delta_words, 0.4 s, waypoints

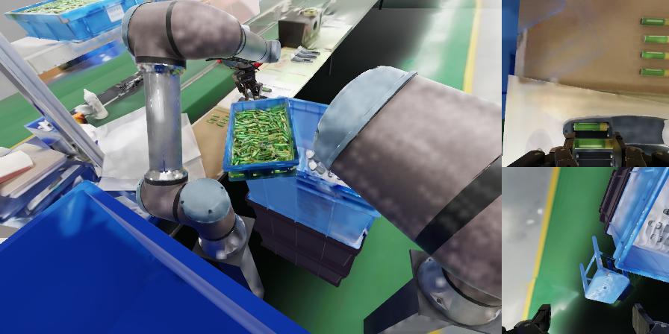R 561 265 502, 11 89 44, -96 -2 27, 88. L -85 603 1017, 0 100 0, -86 0 51, 44. Camera 670, -10 73 68, 99 14 0

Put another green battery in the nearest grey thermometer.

L right 1 down 14 away 1 tipaway 0 close 40
